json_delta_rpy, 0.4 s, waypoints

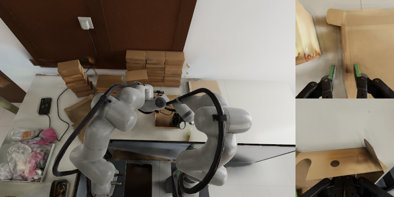R 367 -195 17, -8 45 -89, -100 -1 9, 0. L 514 -67 26, 40 3 -91, -3 -100 -5, 42. Camera -125 8 1235, 51 -1 -86, 2 -100 2

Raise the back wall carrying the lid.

{"right": {"position": {"x": 3.7, "y": -4.3, "z": -9.4}, "rotation": {"roll": -1.0, "pitch": -0.5, "yaw": -0.6}}, "left": {"position": {"x": -0.9, "y": 0.6, "z": 1.0}, "rotation": {"roll": 0.0, "pitch": 0.0, "yaw": 0.1}, "grip": 0.00}}
